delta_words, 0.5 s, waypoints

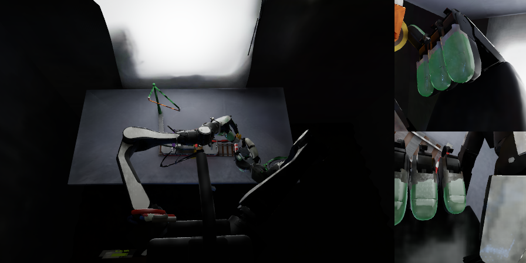R 263 1057 497, 23 -12 97, 37 -91 -20, 15, tips 31 86 67, 35 47 73, 15 70 -3, 30 67 -19, 44 66 -31. L 219 1039 509, 76 58 -29, 12 31 94, 36, tips 6 -105 87, 6 -43 90, 16 -80 19, 36 -79 13, 54 -79 7. Camera 1203, 2 89 46, 100 -2 0

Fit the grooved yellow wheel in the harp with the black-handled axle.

R left 14 up 4 away 2 ccw 1 close 15t500500500i500500500 L right 1 near 1 tipaway 0 close 36t500500500r500500500
